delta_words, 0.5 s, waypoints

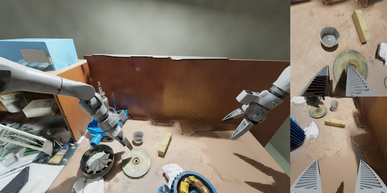R 439 448 450, -40 91 11, 26 0 97, 119. L -102 586 448, 40 92 3, 73 -29 -62, 54. Base. Camera 651, 0 49 87, 100 0 0

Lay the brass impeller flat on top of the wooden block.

R open 1 L left 10 down 5 near 21 tipnear 2 cw 1 tipright 2 open 1 B500500500
